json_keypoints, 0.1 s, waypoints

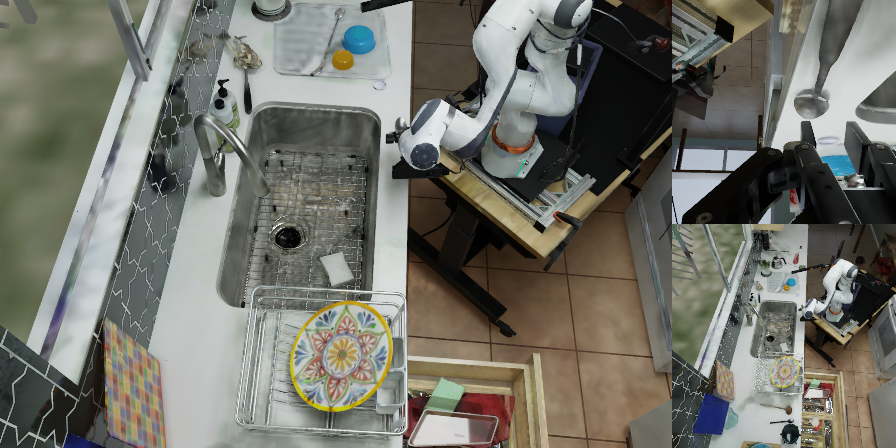R 298 -196 69, -48 -56 -67, 76 -65 0, 30. Camera 1239 505 1464, -35 -37 -86, -74 68 1
{"arm": {"points": [355.5, -128.1, 149.1, 278.6, -179.7, 68.8, 316.4, -211.9, 68.6]}}

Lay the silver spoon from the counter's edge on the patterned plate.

{"arm": {"points": [354.7, -126.2, 145.0, 275.5, -178.6, 67.5, 313.0, -211.5, 67.6]}}
